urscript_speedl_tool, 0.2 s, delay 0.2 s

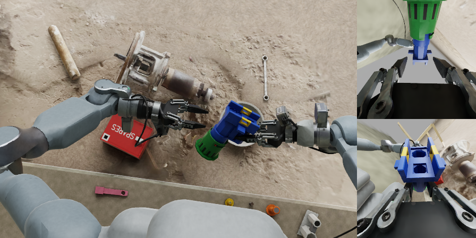R 175 1167 205, -97 24 3, 18 65 74, 34. L 73 1143 245, 98 -4 -19, 17 65 74, 67. Camera 1551, 0 98 21, 100 0 0

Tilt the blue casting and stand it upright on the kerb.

speedl(in_tool([0.001, -0.001, 0.001, 0.00, 0.00, 0.00]), a=5) # right
rq_move(255) # right
speedl(in_tool([0.003, 0.004, 0.057, 0.02, 0.03, 0.02]), a=5) # left
rq_move(85) # left
